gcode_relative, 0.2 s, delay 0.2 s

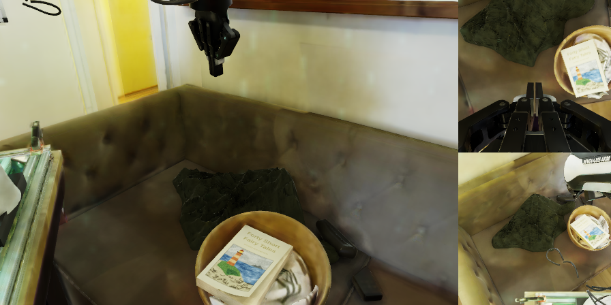R 437 83 517, 11 15 -98, 29 -95 -11, 2. Camera 249 -505 663, 30 83 -48, 94 -34 -1

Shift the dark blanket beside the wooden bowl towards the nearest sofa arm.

G91 G1 X4.8 Y8.7 Z-17.7 A-0.7 B0.3 C1.0 S0.0
